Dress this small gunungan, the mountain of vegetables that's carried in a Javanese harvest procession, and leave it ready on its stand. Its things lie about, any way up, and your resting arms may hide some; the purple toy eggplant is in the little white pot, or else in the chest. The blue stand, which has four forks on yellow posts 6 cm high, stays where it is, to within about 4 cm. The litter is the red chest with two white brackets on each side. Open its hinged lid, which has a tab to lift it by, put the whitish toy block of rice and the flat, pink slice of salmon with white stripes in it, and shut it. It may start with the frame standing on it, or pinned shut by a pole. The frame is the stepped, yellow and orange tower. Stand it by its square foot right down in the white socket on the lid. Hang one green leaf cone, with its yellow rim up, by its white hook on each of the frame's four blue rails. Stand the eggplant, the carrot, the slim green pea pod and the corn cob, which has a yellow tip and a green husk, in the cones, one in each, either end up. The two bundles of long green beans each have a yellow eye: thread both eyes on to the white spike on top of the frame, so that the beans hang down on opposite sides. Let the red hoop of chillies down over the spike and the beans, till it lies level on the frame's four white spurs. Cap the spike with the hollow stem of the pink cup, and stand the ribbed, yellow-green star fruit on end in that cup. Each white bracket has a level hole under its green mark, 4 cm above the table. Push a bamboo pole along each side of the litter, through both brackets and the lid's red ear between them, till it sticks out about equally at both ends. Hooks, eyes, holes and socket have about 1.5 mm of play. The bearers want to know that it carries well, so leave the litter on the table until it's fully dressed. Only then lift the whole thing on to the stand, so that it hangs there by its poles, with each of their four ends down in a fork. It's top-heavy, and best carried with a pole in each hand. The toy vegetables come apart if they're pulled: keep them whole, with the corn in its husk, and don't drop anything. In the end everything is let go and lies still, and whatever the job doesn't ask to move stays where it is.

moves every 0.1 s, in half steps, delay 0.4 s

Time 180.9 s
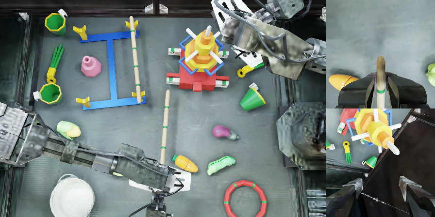C575 R542652338514586550451462579058 L502718257500600502600500493009

R542524526476532521500 L507482501
R543528525478532520500 L507482501
R543530523478534520500 L507482501
R541528519479534522500 L508482503
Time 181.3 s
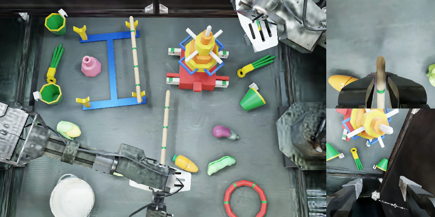C575 R549655344511593534473470592058 L502718257500600502600500493009

R540530518479534522500 L507482501
R539528514479534522500 L504484500
R538530512479534522500 L504484500
R536528508481534521500 L504484500
